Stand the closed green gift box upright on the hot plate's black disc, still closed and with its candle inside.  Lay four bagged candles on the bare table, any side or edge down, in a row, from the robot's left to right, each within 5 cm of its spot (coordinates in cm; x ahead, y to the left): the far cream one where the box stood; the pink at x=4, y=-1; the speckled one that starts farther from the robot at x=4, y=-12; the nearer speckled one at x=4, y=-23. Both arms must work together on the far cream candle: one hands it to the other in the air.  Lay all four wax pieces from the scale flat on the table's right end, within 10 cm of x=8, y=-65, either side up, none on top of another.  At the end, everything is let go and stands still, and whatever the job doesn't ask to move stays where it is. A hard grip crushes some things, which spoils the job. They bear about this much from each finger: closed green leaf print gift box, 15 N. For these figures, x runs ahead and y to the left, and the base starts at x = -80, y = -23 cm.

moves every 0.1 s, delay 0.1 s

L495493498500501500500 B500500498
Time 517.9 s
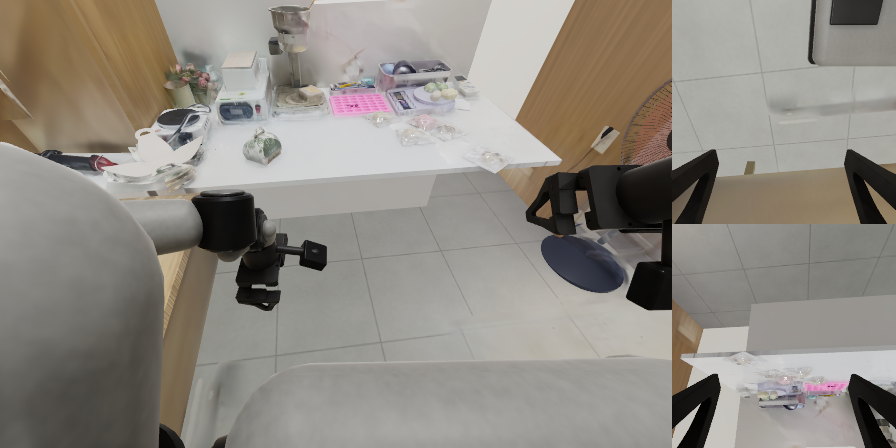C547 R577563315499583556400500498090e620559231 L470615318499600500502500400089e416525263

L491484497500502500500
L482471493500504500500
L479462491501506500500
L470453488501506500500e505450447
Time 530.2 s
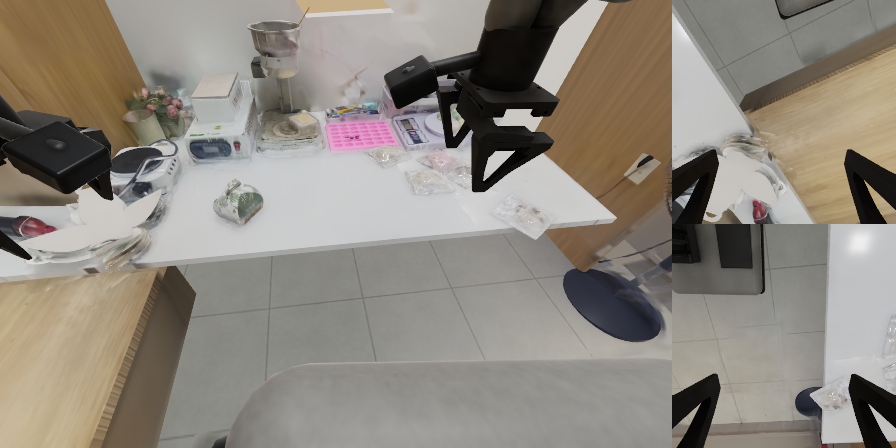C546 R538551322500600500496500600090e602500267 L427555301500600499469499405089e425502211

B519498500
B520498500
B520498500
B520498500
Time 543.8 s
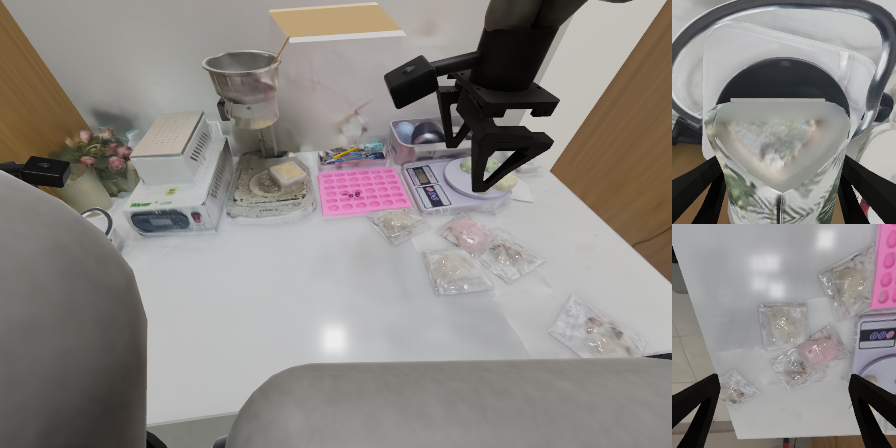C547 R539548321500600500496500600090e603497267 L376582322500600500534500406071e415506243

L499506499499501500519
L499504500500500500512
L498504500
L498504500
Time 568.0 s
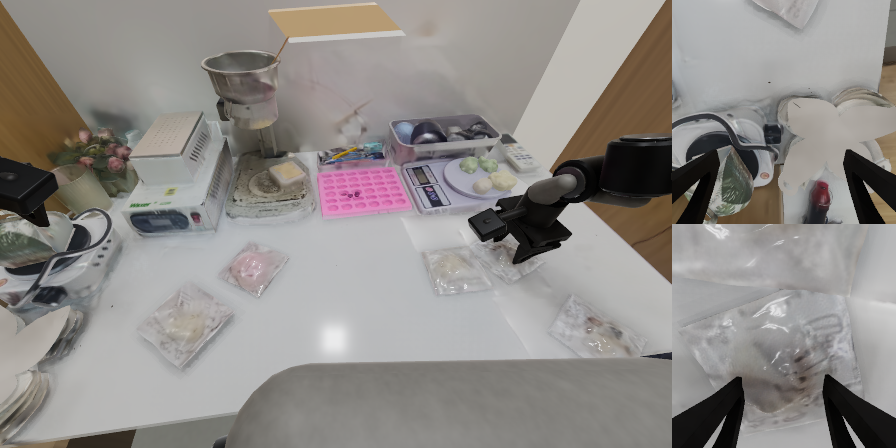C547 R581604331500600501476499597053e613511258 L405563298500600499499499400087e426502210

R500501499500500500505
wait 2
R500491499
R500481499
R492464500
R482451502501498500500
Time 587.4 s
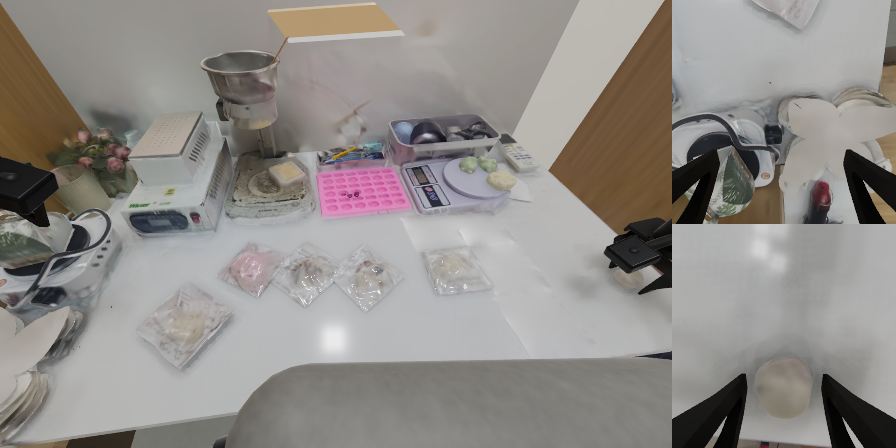C547 R628604317500600500476500597053e612506244 L405563298500600499499499400088e425502210

hold
hold
hold
R501492499
R500484499
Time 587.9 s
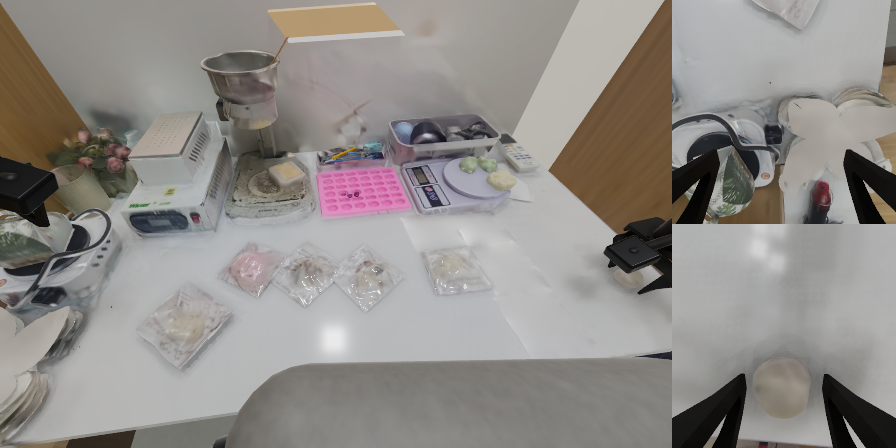C547 R628604317500600500475500597053e612505243 L405563298500600499499499400088e425502210

R499467504500499499500
R495455508500498500500
R481456533501491501509
R472467549501484500509
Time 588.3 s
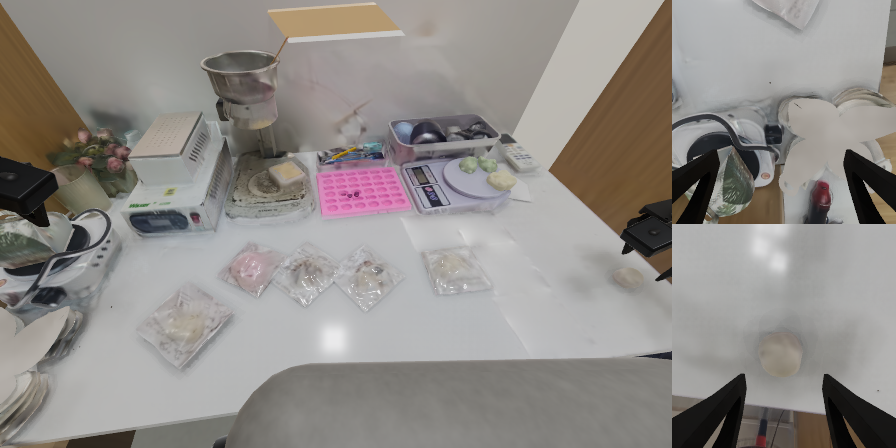C547 R627590320501600500471500596056e611504244 L405563298500600499499499400088e425502210

R462481558500479500512
R458488559499478501508
R460492558498478500512
R460492559498479500509
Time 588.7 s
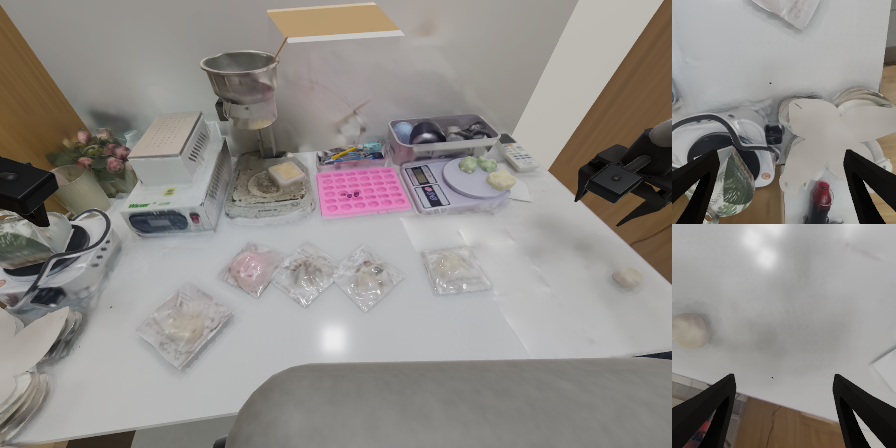C547 R612583344500600502444499583071e609505261 L405563298500600499499499400088e425502210

R460492559498478500513
R461493558498478500509
R465506550498481500510
R468518542499484500506
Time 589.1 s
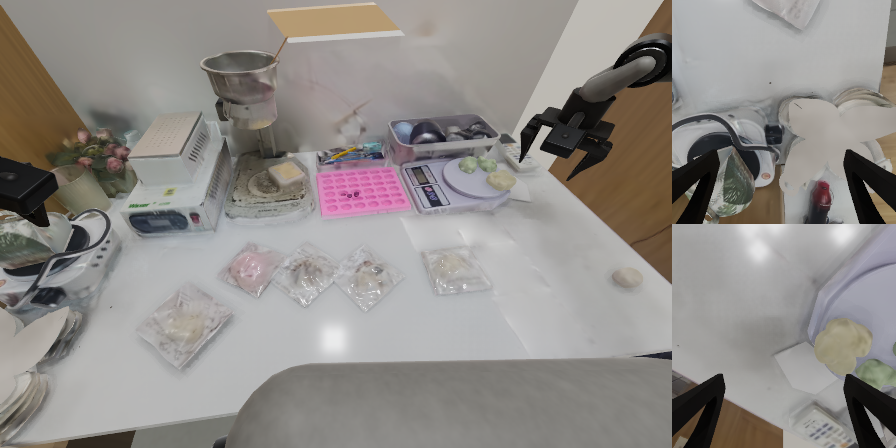C547 R598578368500600502423498563085e601512282 L405563298500600499499499400088e426502210

R479526522498490499500
R489528508498496499500
R497515502
R499504502
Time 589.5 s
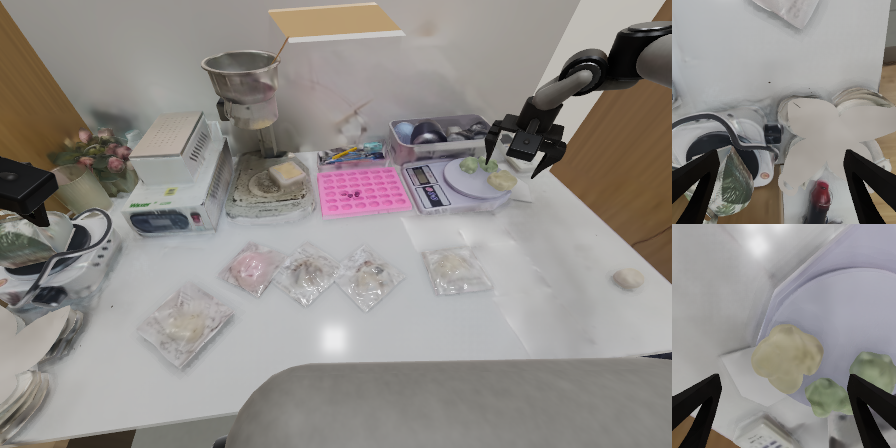C547 R592588373501600499417501556088e595519293 L405563298500600499499499400088e425502210

R499497502
R500497502
R500498502
R500498502
R500498501
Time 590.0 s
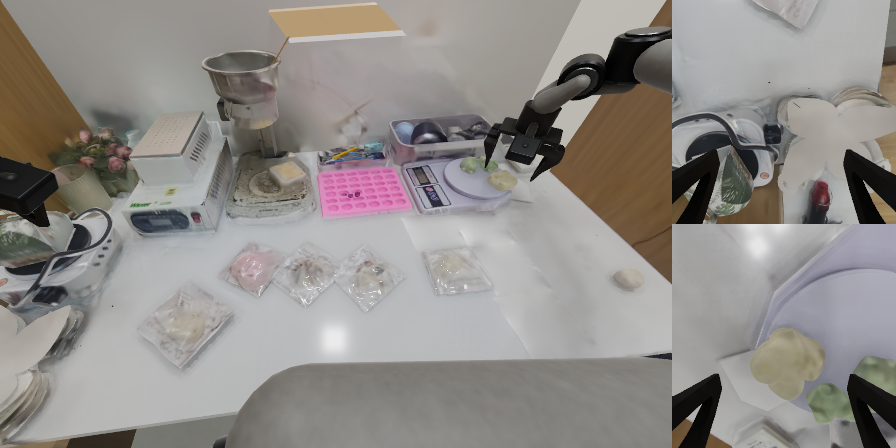C547 R593587373501600500417501556088e595520293 L405563298500600499499499400088e425502210

hold
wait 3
R500509500
R499519501
R499523500
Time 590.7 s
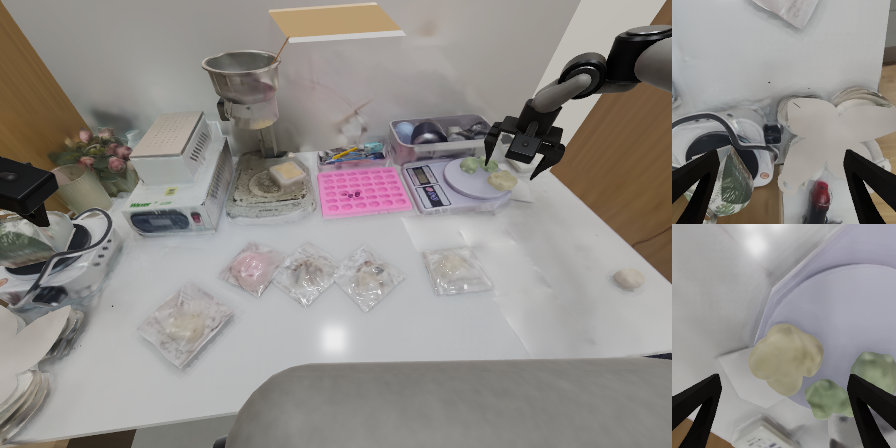C547 R593589374501600501418500557088e595520293 L405563298500600499499499400088e425502210

R498524498
R497513500499499501495
R498506500499499501495
R499503499500499500490
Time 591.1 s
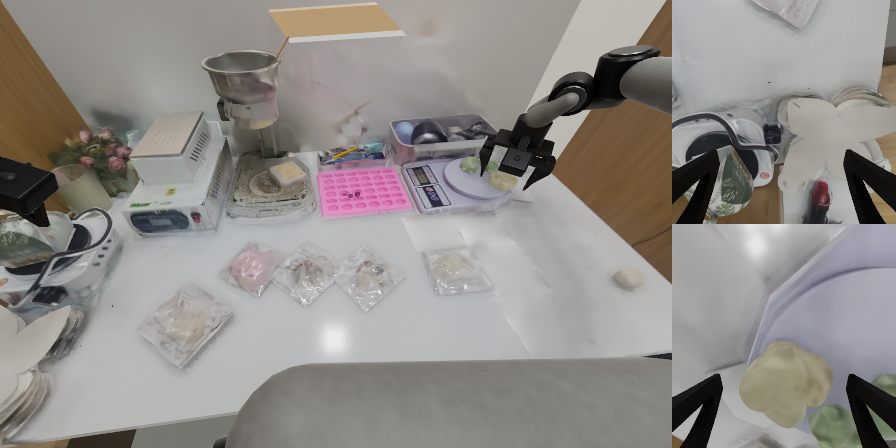C547 R592594374500600501417499556083e595523294 L405563298500600499499499400088e425502210

R501503498499500499490
R500502499499500500490
R501502499500500500490
R500502499500500499490
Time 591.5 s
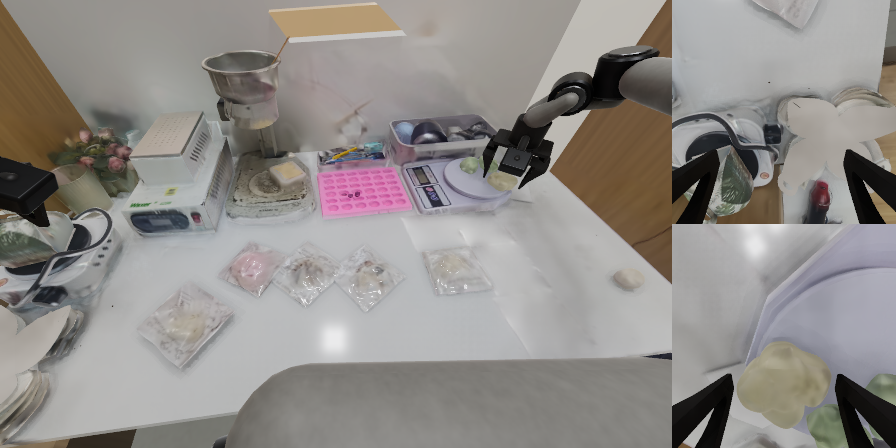C547 R592594374500600501417500556067e595523294 L405563298500600499499499400088e425502210

R500502499499500500490
R503501499499501500490
R501502499500500500490
R498501499500499500490
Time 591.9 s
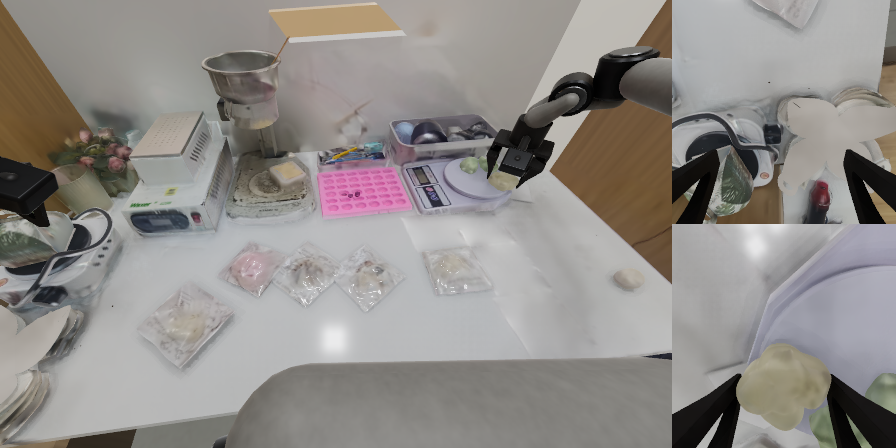C547 R592594374500600500417500556057e595523294 L405563298500600499499499400088e425502210

R499500500500500500495
R501501500500500500495
R500500500500500500495
R501500500500500500505
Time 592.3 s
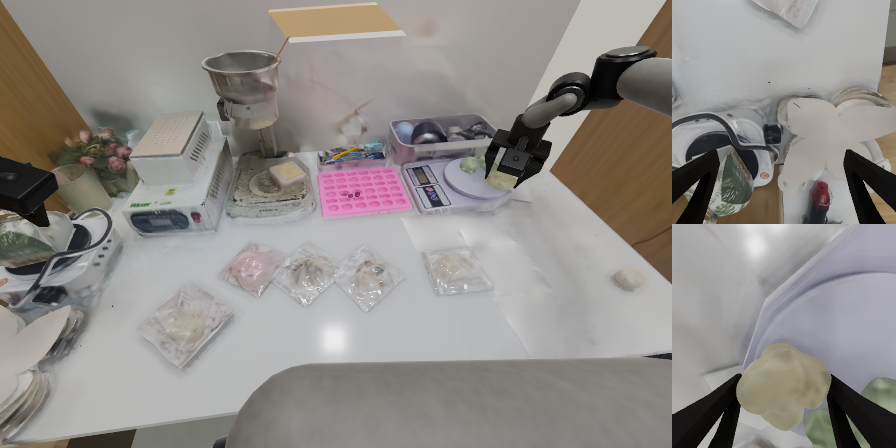C547 R592594374500600500417500556057e595523294 L405563298500600499499499400088e425502210

hold
hold
R500491500
R500481500
R501465493
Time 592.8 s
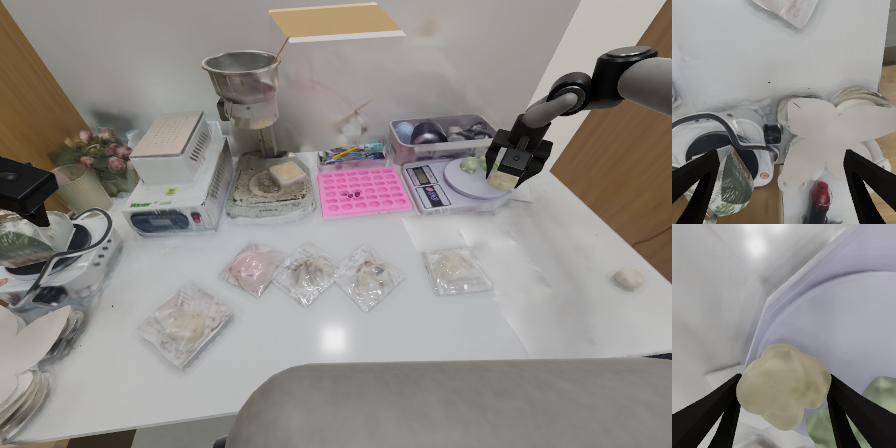C547 R592593373500600499417501556057e596521292 L405563298500600499499499400088e425502210

R504453487
R513467464
R519487445
R524502433
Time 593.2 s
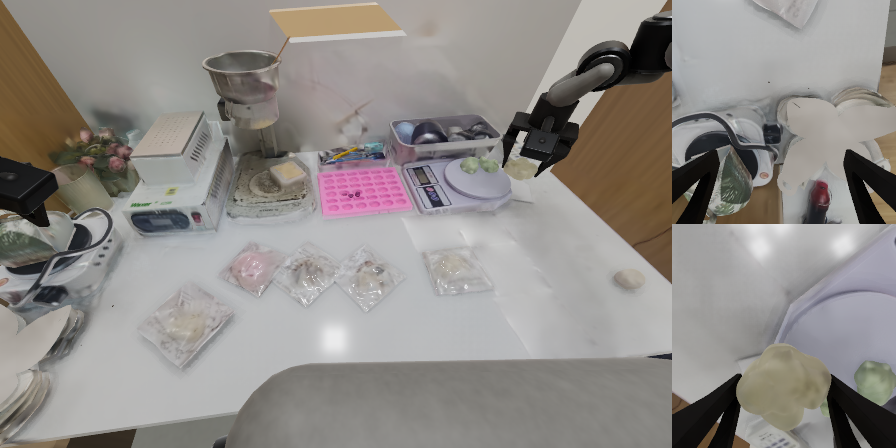C547 R594583360501600499415501553057e602512281 L405563298500600499499499400088e425502210

R526501435501503500500
R522498437503502500500
R520499438
R521509439
